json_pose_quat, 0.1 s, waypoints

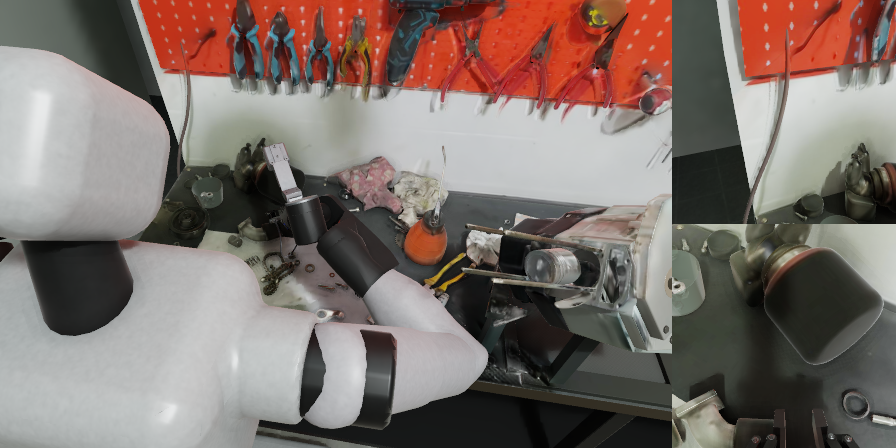R 503 -8 66, 65 39 -65, 51 -86 0, 20. L 463 324 213, 93 -25 -27, -26 -96 -2, 70. Camera -177 -246 769, 68 12 -72, 17 -99 0
{"right": {"position": [0.503, -0.008, 0.066], "rotation": [0.110, -0.876, -0.240, -0.404], "gripper": 0.020}, "left": {"position": [0.463, 0.324, 0.213], "rotation": [0.072, 0.790, -0.113, 0.598], "gripper": 0.070}}

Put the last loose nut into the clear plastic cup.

{"right": {"position": [0.518, -0.097, 0.046], "rotation": [0.108, -0.876, -0.241, -0.403], "gripper": 0.019}}
